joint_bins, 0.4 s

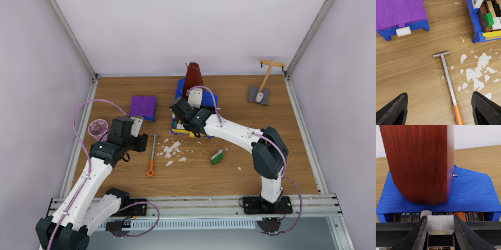R joints 51 110 89 -29 47 41, 399 -7 197, 84 -12 -52, -14 -99 0, 22. L joints -18 53 48 -46 -1 -1, 251 226 182, 61 -18 -77, -28 -96 0, 60. Camera -146 26 968, 50 0 -87, -1 -100 -1

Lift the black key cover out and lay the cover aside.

128 127 141 114 128 128 0 128 128 128 128 128 128 171
